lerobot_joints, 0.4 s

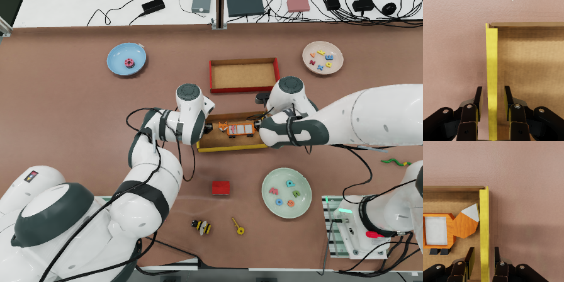R joints 83 19 -36 -140 25 153 22, 342 -199 38, 0 -1 -100, 5 -100 1, 30. L joints 65 -50 -116 -124 -64 129 -15, 332 104 32, 0 0 -100, 6 -100 0, 30. Camera -12 26 938, 33 2 -94, -1 -100 -2
{"right_j1.pos": 82.6, "right_j2.pos": 19.2, "right_j3.pos": -35.8, "right_j4.pos": -140.3, "right_j5.pos": 24.7, "right_j6.pos": 153.1, "right_j7.pos": 22.3, "right_grip.pos": 34, "left_j1.pos": 64.9, "left_j2.pos": -50.5, "left_j3.pos": -116.4, "left_j4.pos": -124.2, "left_j5.pos": -64.3, "left_j6.pos": 129.2, "left_j7.pos": -14.6, "left_grip.pos": 33}

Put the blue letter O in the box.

{"right_j1.pos": 86.9, "right_j2.pos": 12.5, "right_j3.pos": -41.5, "right_j4.pos": -141.7, "right_j5.pos": 15.8, "right_j6.pos": 149.0, "right_j7.pos": 28.6, "right_grip.pos": 34, "left_j1.pos": 60.6, "left_j2.pos": -46.8, "left_j3.pos": -110.1, "left_j4.pos": -125.3, "left_j5.pos": -58.9, "left_j6.pos": 126.2, "left_j7.pos": -17.4, "left_grip.pos": 34}
